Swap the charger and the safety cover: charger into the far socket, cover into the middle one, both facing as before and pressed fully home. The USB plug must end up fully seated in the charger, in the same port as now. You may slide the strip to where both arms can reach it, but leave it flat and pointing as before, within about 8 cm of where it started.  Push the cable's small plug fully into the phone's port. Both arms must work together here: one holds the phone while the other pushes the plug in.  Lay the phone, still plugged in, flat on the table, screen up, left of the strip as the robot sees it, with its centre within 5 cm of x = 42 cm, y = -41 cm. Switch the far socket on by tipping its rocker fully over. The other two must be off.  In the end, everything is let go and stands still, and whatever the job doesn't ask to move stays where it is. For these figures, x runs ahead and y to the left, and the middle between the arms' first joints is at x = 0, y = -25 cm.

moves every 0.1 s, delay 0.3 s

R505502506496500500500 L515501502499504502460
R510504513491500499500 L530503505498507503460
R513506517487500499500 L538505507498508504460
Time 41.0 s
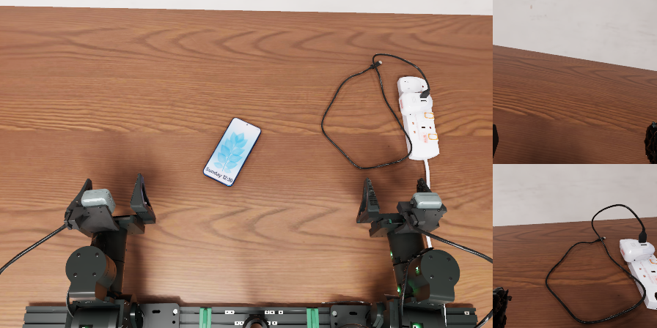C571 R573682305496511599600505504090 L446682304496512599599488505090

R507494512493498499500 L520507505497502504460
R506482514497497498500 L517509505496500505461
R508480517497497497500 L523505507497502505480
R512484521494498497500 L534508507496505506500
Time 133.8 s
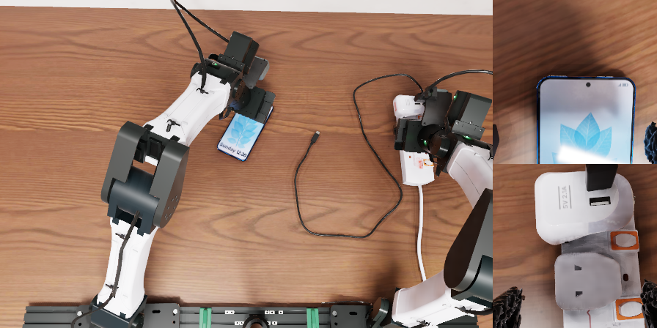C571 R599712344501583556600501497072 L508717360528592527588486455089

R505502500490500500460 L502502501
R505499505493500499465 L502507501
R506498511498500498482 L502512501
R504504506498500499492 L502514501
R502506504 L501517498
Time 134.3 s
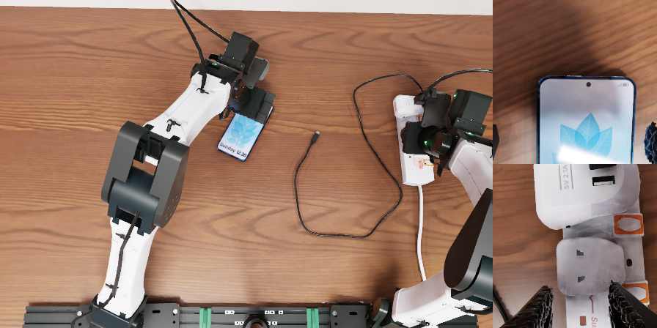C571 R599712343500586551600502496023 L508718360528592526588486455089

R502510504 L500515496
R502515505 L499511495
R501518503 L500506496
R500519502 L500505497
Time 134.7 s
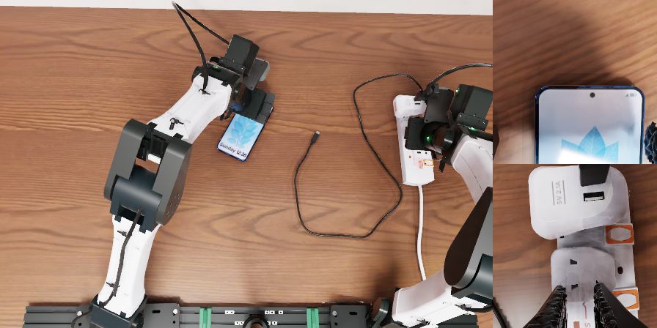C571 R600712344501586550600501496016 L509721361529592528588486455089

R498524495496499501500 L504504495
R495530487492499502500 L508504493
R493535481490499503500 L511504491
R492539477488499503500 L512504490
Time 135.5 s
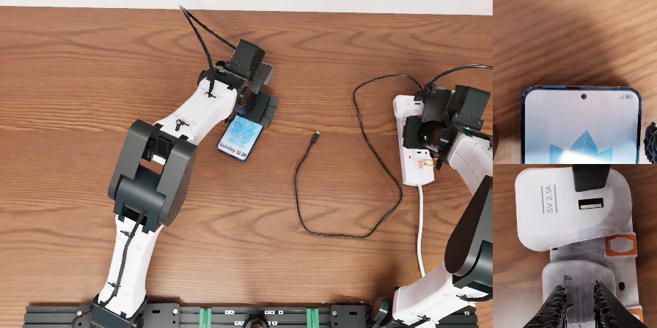C571 R601715346502586552600501496016 L511722360527592529589488455089

R490551469484500505500 L510503490497501498500
R490547470484500505500 L508502491497501498500
R490547470484500505500 L506502492497501498500
R490547470485500504500 L504504493500501502500
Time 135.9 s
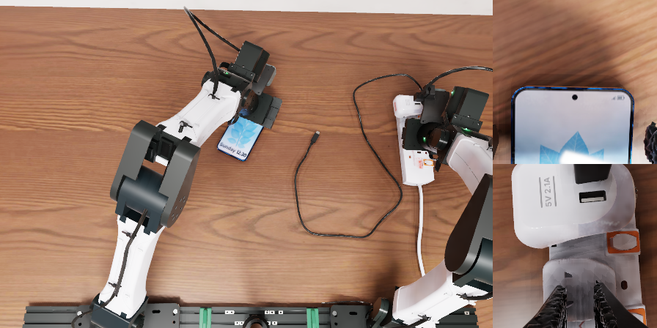C571 R601717346502586551600501496016 L512722359526592530589489456089

R490547471485500504500 L503506493502501506500
R490547470484500505500 L501508494503501509500
R490547470484500505500 L500509495503501510500
R490547470484500504500 L497510497501501507500
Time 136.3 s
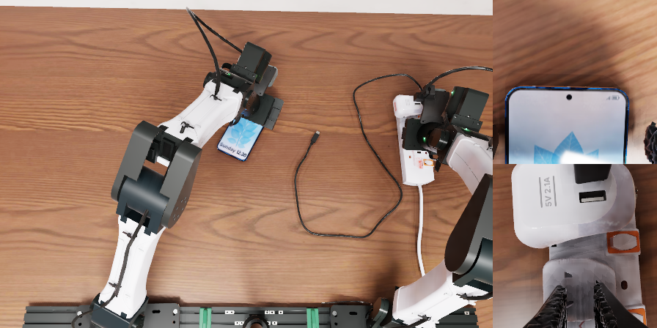C571 R601717346502586551600501496016 L512722359525592530589491456089

R490547471485500504500 L493511499500500505500
R490547471485500504500 L493511500
R490547470484500505500 L493511499
R490547470484500505500 L494511498
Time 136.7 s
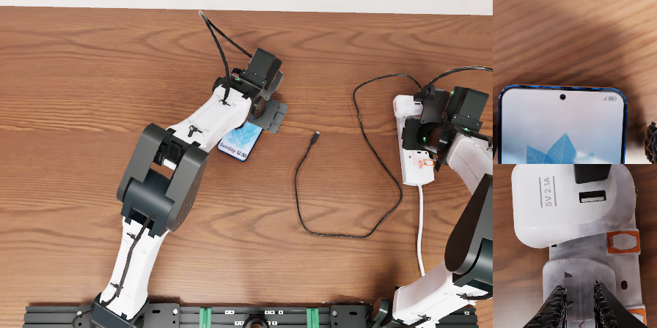C571 R601717346502586551600501496016 L513723358519592533589498455089

R490547470484500504500 L495511498
R490547471485500504500 L495511497
R490547471485500504500 L495510497499501502460
R490547470484500505500 L496510497499501502460
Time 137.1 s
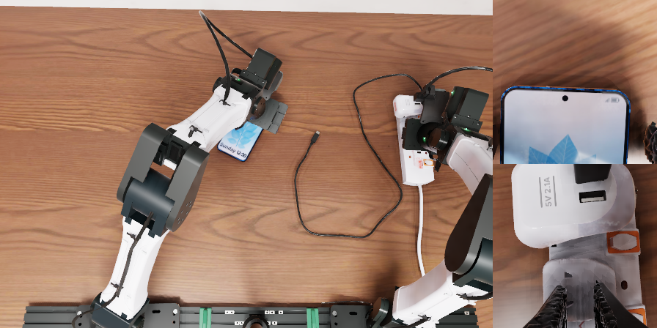C571 R601717346502586551600501496016 L513723359518592534589499455089

R490547470484500505500 L496510495498501502460
R490547470484500505500 L496510495498501501460
R490547471485500504500 L496510495498501501460
R490546471485500504500 L496510495497501502490
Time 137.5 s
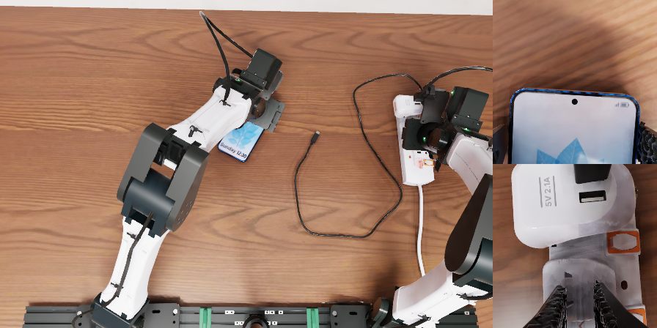C571 R601717346502586551600501496016 L513723359518592535589500455076

R490547470484500505500 L496510495497501502490
R490547470484500505500 L496509495497501501490
R490547470485500504500 L496510495497501501490
R490546471485500504500 L496509495497501501490
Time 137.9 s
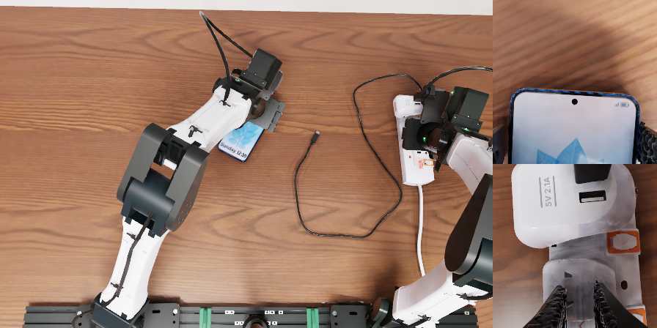C571 R601717346502586551600501496016 L513723359518592535589500455076

R490547470484500505500 L496509495
R490547470484500505500 L496509495
R490547470485500504500 L496509496
R490547471485500504500 L496509496
R490547470484500505500 L496509496
R490547470484500505500 L496509496
R490547470484500505500 L496509496
R490547471485500504500 L496509496
R492533478489500503500 L497502496
R494521484492500502500 L497495497
R496509490495500501500 L498488499
R498493490498500501500 L493479499499498501490
R499476491501500500500 L489470501501496500490
R495469486503501499523 L476469498502493499490
R490466484505502498523 L464469496503489499490
R486474479503503499510 L459468497504487498490
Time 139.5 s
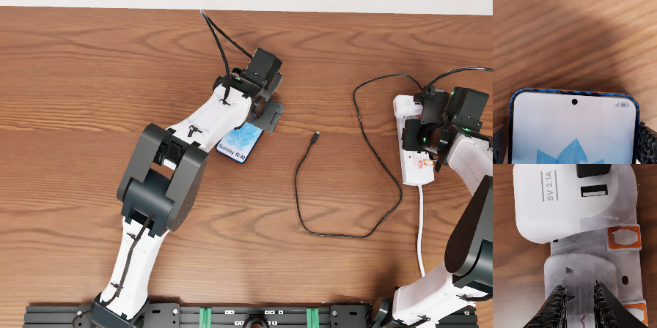C571 R600716344501587549600501496016 L512723357516594531589500454076

R473490482502507500500 L460467499506486498490
R461499488503510500500 L462466501507486498490
R454504491504513500500 L462465500507485498490
R469503492503513500500 L472465505508488497490
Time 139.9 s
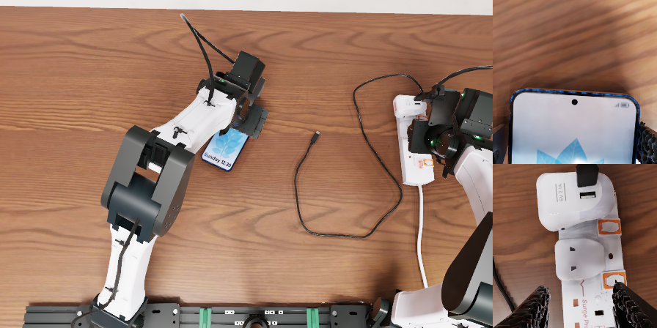C571 R599705340505584554600499493038 L501723352512595528592500461076

R473502492503515500500 L472463506509488497490
R470502493504516500500 L471462505510488497490
R462502493505517499500 L466461503509487498490
R473501494505515499500 L474461507510488498490
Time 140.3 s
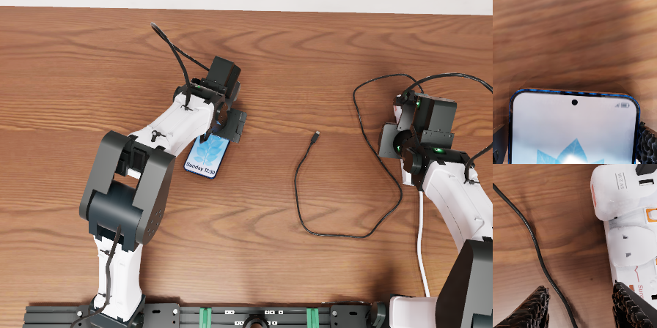C571 R585705338509581557599498487038 L490723349508596527596500471076

R476500494506516499500 L487461512511492497490
R473500493506517499500 L498461514511495496490
R465501493507518498500 L501461515511496496490
R476503494505516499500 L501461515511496496490
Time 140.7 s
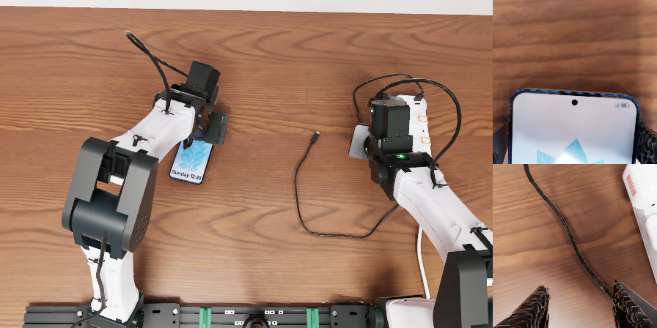C571 R572705338516579560597497478038 L480723345504596527598502480076

R478504496505517498500 L501461515511496496490
R473500499507517498500 L501461515511497496490
R463496502509517498500 L501464514510497497490
R473494503509515499500 L502472512508498498490
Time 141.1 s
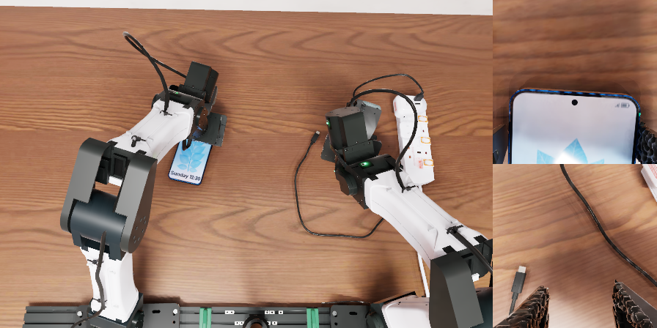C571 R561705335524576561594497467038 L479723345504596527598502481076

R477496505510516499500 L502482509506499498490
R479499505510515499500 L502490507503500499490
R476502505509514499500 L502493505
R480502504508512499500 L502494504
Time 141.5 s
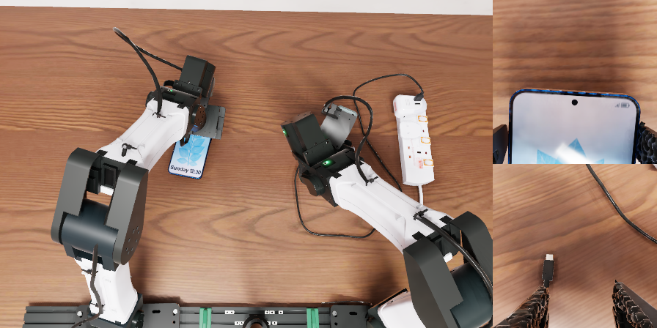C571 R551706334533573560590495457038 L479715348505594534599501484076

R487499505508510500500 L501496503
R494501506507507500500
R499505506505504499500
R500507506503502499500
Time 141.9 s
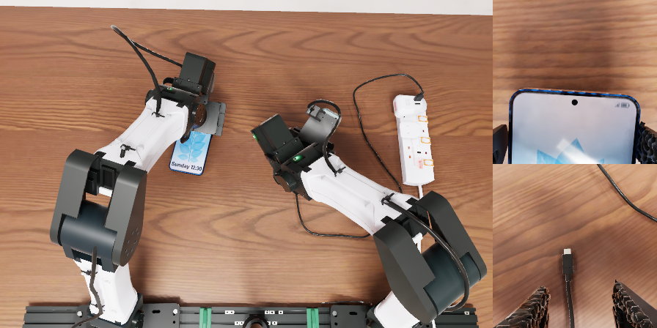C571 R544708335540569560585496447038 L480714349506593536599500484076

R501509505
R502511503
R503513502500501497500
R505514502499501497500
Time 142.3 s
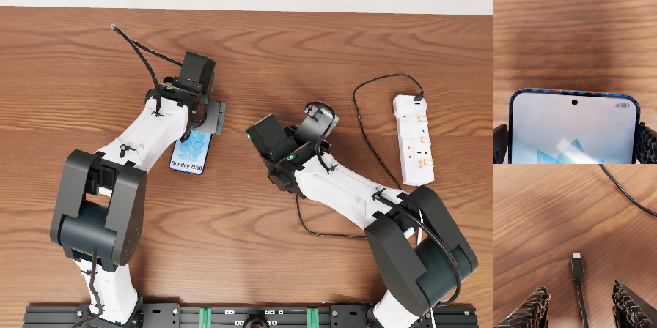C571 R542708337541567562583500444038 L480713349506593536599500484076

R506513500498501496500
R507511498498501496500
R506509497498501496500
R505508498499501496500
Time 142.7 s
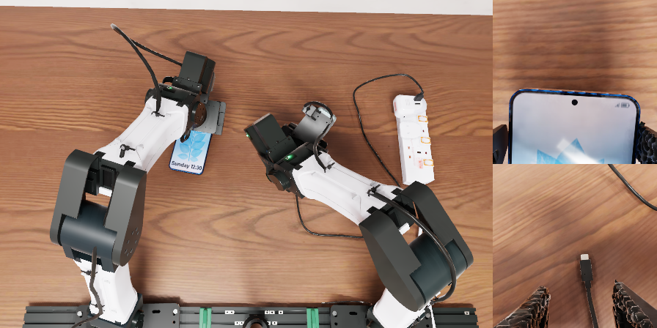C571 R542710338540567563583502444038 L480713349506593536599500484076

R505508497498501496500
R505508497498501496500
R505506498499500497500
R504503498
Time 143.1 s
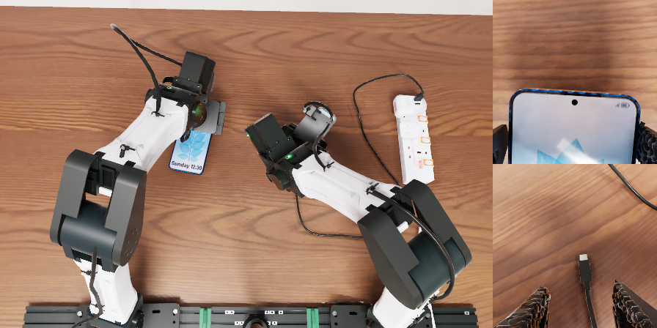C571 R542711338541567562583501444038 L480713349506593536599500484076

R503502498
R502502499
R501501499
hold
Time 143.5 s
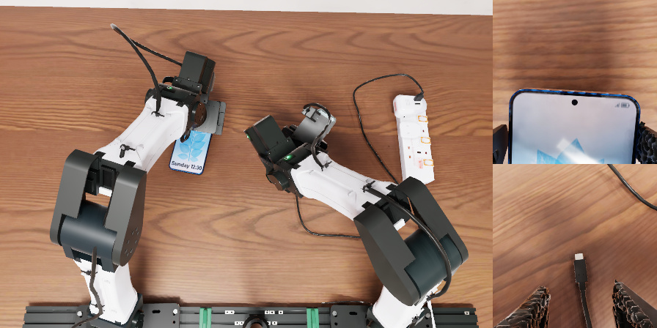C571 R543712338542566562583499444038 L480713349506593536599500484076

hold
hold
hold
R503507503500496500500
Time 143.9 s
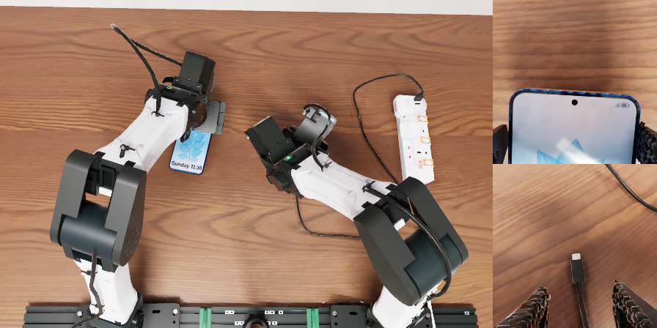C571 R543712338543566562583498444038 L480713349506593536599500484076

R506514506500492500500
R509519505498490499500
R506520503495490498500
R501516501495491499500
R498515501495494499500
R497513502496496500500
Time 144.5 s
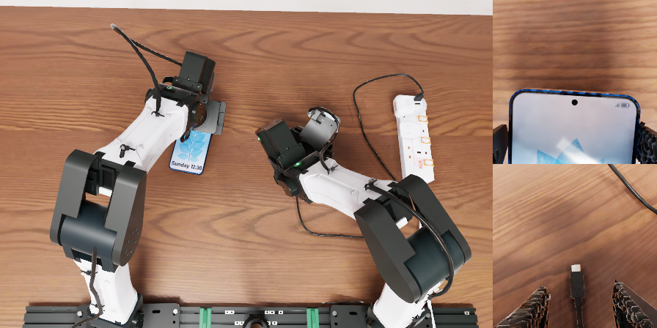C571 R547716341539564566586501448038 L480713349506593536599500484076

R497512503498497501500
R496507503499498502500
R497508501498498502500
R497510500498498502500
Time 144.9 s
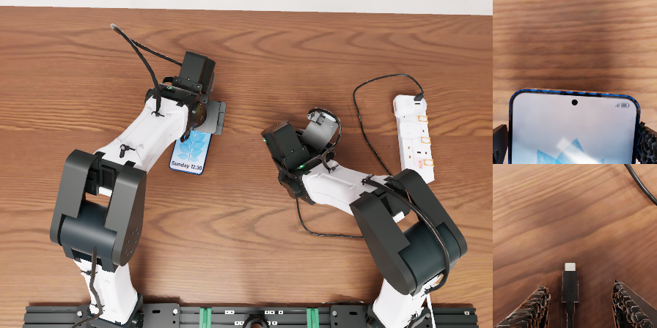C571 R547720341538565566588498452038 L480713349506593536599500484076

R497508500498498502500
R497508499
R496508500
R496507500
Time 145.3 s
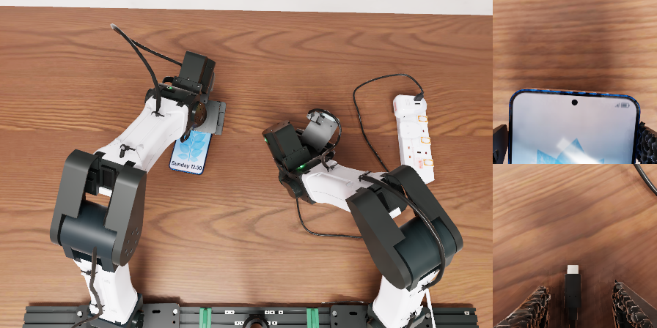C571 R547722342538565566588498452038 L480713349506593536599500484076

R496506499
R496503500
R496503500
R496503500
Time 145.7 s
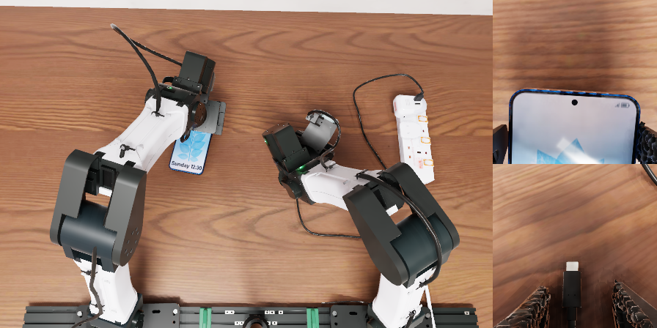C571 R547723342537565566588498452038 L480713349506593536599500484076

R496503500
R496503500
R496503500
R497503500
R497503499
R497503499
R498502499500499501462
R498502499500499501462
R502503497499500499489
R502502497499500498491
R502502497499500498491
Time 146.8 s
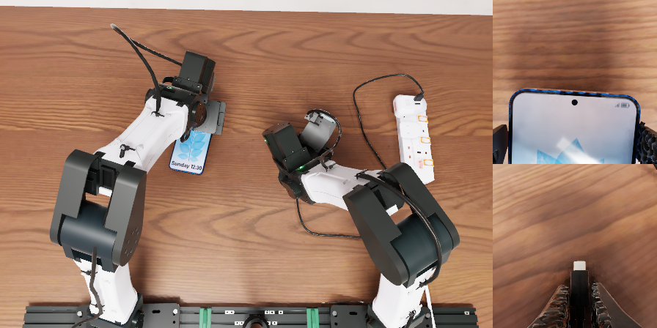C571 R546723342535566567589501453011 L480713349506593536599500484076

R502502497499500498491
R502502497
R502502497
R502502497
R502502497
R502502497
R502502497
R502502497
R502502497
R501491496
R500479495
R500478486500492499491
R498477480504485501491
R500479472505479501491
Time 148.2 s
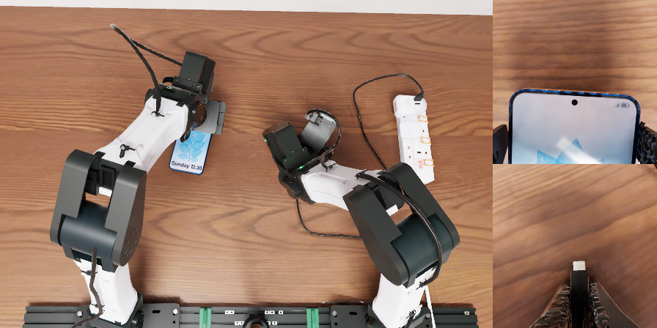C571 R546723341535567566589499454011 L480713349506593536599500484076

R500481469504477499491
R499484468503476498491
R499486468503476498491
R498487470504477499491 L515501499501497500490
